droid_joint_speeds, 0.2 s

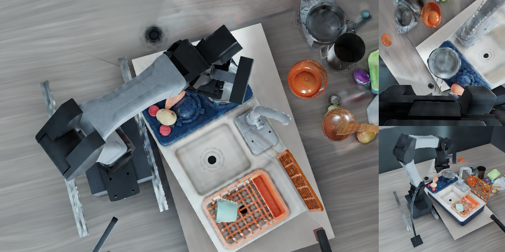R joints 19 77 56 -57 -2 53, 212 117 190, 20 10 -97, -52 -83 -19, 43. Camera 126 -181 1525, 4 13 -99, 95 -30 0

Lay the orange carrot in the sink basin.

[0.07, -0.42, -0.26, 0.08, -0.02, -1.40, 0.30]
